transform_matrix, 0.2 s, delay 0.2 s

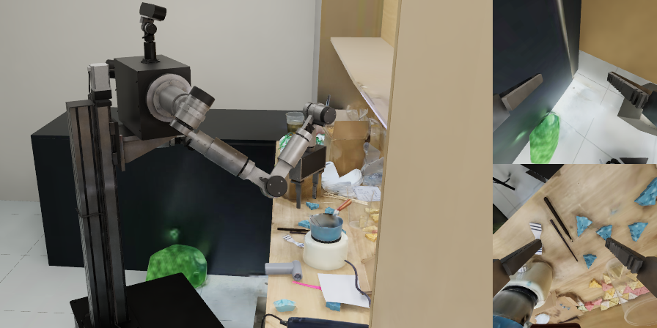R 461 -421 109, 0 0 -100, 91 42 0, 92. L 590 401 -86, 72 2 -69, 3 -100 0, 92. Base. Head 0 17. Camera -489 -1826 852, 43 84 -34, 89 -46 0
right matrix: -0.425 0.905 0.000 0.461 0.905 0.425 -0.002 -0.421 -0.001 -0.001 -1.000 0.109; gripper: 0.092
left matrix: 0.691 0.028 0.722 0.590 0.020 -1.000 0.020 0.401 0.722 0.000 -0.692 -0.086; gripper: 0.092
base: 0.000 0.000 0.000
head: 0.000 0.298

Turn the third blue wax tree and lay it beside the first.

right matrix: -0.424 0.906 0.000 0.461 0.906 0.424 -0.001 -0.421 -0.001 0.000 -1.000 0.110
left matrix: 0.692 0.029 0.721 0.590 0.020 -1.000 0.021 0.401 0.722 0.000 -0.692 -0.086
base: 0.019 -0.006 0.035
